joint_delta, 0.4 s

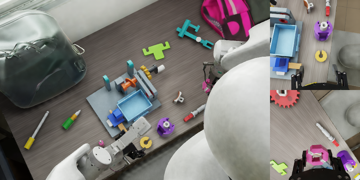R joints 96 59 -132 -125 -81 -55 23, 244 -218 148, -1 1 -100, -81 59 2, 49. L joints -63 67 118 -122 -41 19 -5, 217 100 111, 11 -56 -82, -98 -20 0, 67. Camera 52 198 1220, 27 -16 -95, -51 -86 0

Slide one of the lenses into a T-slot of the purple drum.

R500500498500499500499457 L451496448461480733453501
